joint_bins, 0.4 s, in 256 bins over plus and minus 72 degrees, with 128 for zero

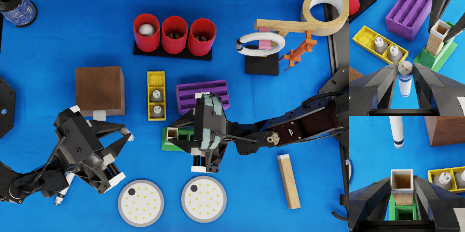R joints 16 5 37 -110 17 123, -70 -2 121, 6 82 -57, 100 -8 -1, 21. L joints -36 -4 38 67 57 -111, -72 94 171, 47 -67 -57, -82 -57 0, 14. Camera -145 21 757, 17 -4 -98, -1 -100 4

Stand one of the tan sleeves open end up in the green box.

128 128 128 130 128 126 77 128 128 128 128 128 128 0
